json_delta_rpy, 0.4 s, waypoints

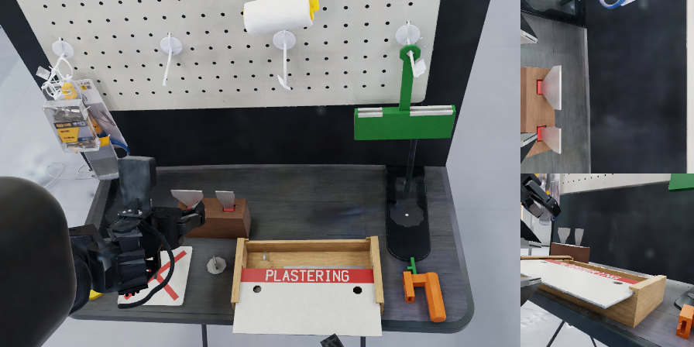R 325 -193 66, 87 48 -10, -3 -17 -99, 29. L 536 78 154, 82 -4 -57, -5 -100 0, 84. Camera 9 -202 883, 63 14 -76, 8 -99 -12

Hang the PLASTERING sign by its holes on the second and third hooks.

{"right": {"position": {"x": -8.9, "y": -3.5, "z": -16.6}, "rotation": {"roll": 9.6, "pitch": -1.3, "yaw": -4.2}, "grip": 0.28}, "left": {"position": {"x": 0.2, "y": 0.0, "z": 0.2}}}
